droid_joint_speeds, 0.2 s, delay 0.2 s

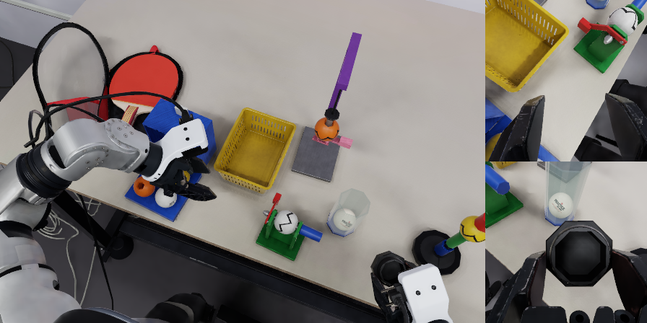R joints 4 -55 -16 -22 23 43 48, 290 -206 93, 67 50 -54, 67 -73 16, 50. L joints -51 65 -26 -8 -71 75 -26, 291 111 120, 32 -61 -73, -75 -63 19, 48. Camera 74 -59 687, 43 21 -88, 44 -90 0

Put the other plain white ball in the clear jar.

[0.13, 0.26, -0.16, 0.16, -0.05, -0.69, 0.14, 0.50, 0.23, 0.30, -0.11, 0.11, 0.29, -0.24, -0.15, 0.43]
